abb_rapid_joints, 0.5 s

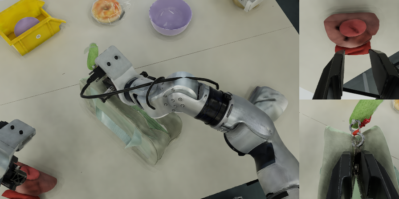R joints -88 -20 47 23 90 50 -37, 417 65 157, 69 42 -59, 51 -86 -1, 13. L joints -123 81 -119 5 -45 62 -66, 269 296 130, -1 0 -100, -69 -72 1, 30. Camera 99 62 695, 41 -12 -90, -29 -96 0
T_ROB_R: MoveAbsJ [-88.1,-20.2,46.8,23.4,90.3,49.6,-37.0], vmax, fine, tool0;
T_ROB_R: g_MoveTo 12.5;
T_ROB_L: MoveAbsJ [-122.8,81.3,-119.4,4.6,-44.9,62.4,-66.3], vmax, fine, tool0;
T_ROB_L: g_MoveTo 29.5;

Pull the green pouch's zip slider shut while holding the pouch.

T_ROB_R: MoveAbsJ [-89.2,-32.7,54.5,15.0,77.1,49.9,3.2], vmax, fine, tool0;
T_ROB_R: g_MoveTo 0.0;
T_ROB_L: MoveAbsJ [-134.0,96.5,-115.9,-3.8,-43.8,46.4,-76.6], vmax, fine, tool0;
T_ROB_L: g_MoveTo 29.7;
